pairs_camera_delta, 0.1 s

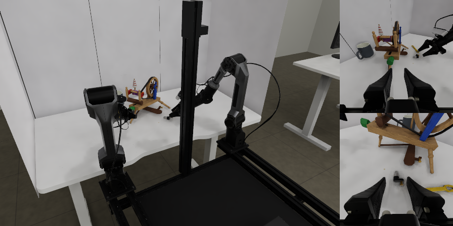R 17 -3 1314, -80 40 45, 24 -47 85, 50. L -202 -6 1164, 31 -11 94, 94 19 -29, 29. Camera 705, 0 -87 -50

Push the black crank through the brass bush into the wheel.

R: position x=-6 y=+8 z=+8 rotation rx=+0.0 ry=+0.3 rz=+0.1 grip=+1 | L: position x=+0 y=+0 z=+0 rotation rx=+0.0 ry=-0.1 rz=+0.1 grip=+1
